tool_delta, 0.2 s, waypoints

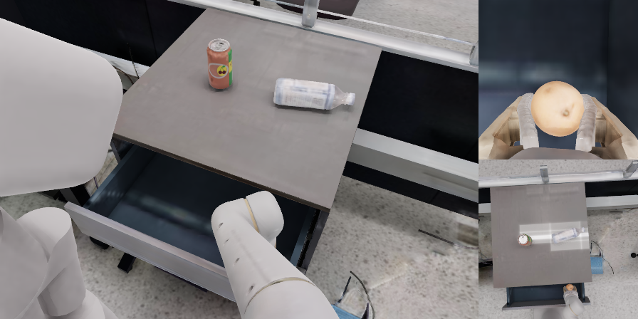R 44 812 378, 12 96 24, 92 -1 -39, 50. Camera 641, 0 78 63, 100 0 0

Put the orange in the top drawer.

R492503510501497502458
